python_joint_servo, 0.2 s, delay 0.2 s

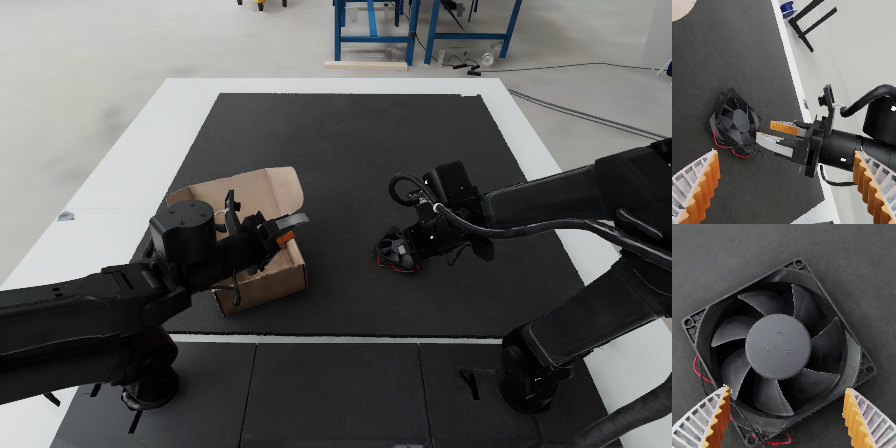R joints 25 80 31 -9 -2 -3, 285 -157 63, 49 23 -84, 43 -90 0, 56. L joints -45 39 7 22 1 -60, 207 74 191, 67 -72 -19, -24 -45 86, 61. Camera -214 -10 626, 70 2 -71, 2 -100 -1
right.servo_j([0.436, 1.394, 0.537, -0.155, -0.031, -0.051])
right.gripper.move(0.056)
left.servo_j([-0.790, 0.677, 0.118, 0.379, 0.025, -1.048])
left.gripper.move(0.061)

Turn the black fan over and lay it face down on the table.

right.servo_j([0.444, 1.401, 0.546, -0.128, -0.020, -0.037])
right.gripper.move(0.055)
left.servo_j([-0.998, 1.027, 0.182, 0.827, -0.006, -1.535])
left.gripper.move(0.060)
